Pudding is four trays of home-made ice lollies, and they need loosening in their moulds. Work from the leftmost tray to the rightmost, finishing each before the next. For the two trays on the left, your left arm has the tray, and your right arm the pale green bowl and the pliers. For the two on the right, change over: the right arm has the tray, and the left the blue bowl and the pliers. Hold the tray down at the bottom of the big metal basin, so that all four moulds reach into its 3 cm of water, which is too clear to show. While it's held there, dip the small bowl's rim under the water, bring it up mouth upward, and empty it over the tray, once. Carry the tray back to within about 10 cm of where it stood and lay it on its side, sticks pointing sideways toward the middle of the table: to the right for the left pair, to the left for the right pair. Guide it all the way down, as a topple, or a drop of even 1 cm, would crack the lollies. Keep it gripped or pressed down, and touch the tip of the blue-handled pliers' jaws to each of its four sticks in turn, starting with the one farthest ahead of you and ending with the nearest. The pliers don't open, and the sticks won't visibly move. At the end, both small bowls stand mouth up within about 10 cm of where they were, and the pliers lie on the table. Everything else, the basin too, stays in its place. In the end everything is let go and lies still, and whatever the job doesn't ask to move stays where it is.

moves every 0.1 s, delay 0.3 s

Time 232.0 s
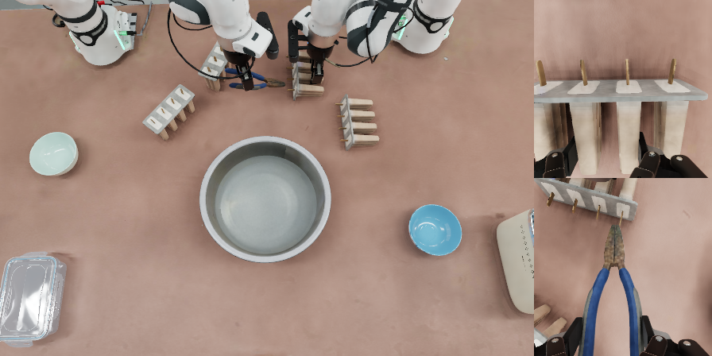C572 R477730397505600501529500404065e384598435 L529758420494600501499499600061e597599432

L503503500
L503503500
R502500500 L503503500
R503500499 L503503500
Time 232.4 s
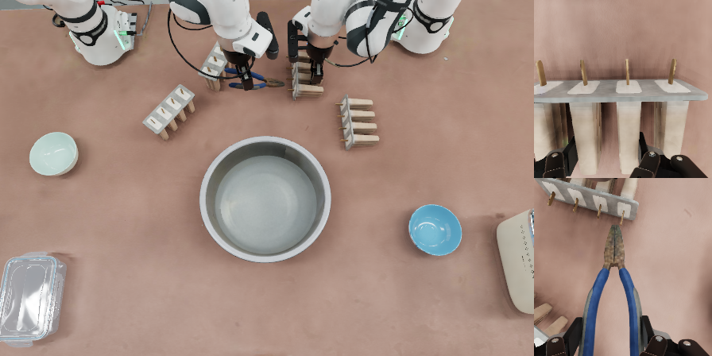C572 R477730397504600501529500404065e384598435 L529758420494600501499499600061e597599432

R509499498500500501490 L503503500
R514499498500500502490 L503503500
R520500497500500503490 L503503500
R525503497500500504490 L503503500
R526510499500500504490 L503503500
R524515500501499503490 L503503500
R519521501 L503503500
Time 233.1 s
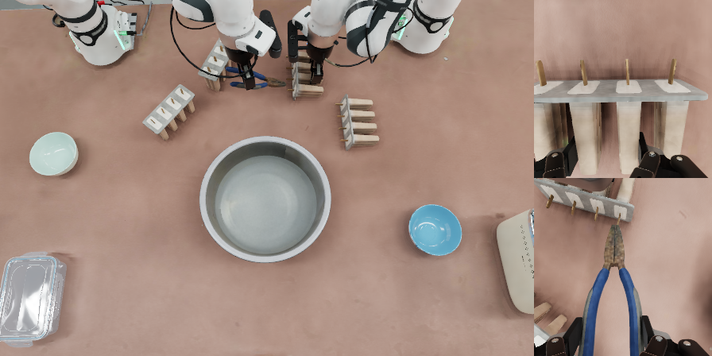C572 R479726395502600500529499404065e385599435 L529758420494600501499499600061e597599432

R514523501 L503503500
R510522501 L503503500
R509520501 L503503500
R509517501 L503503500
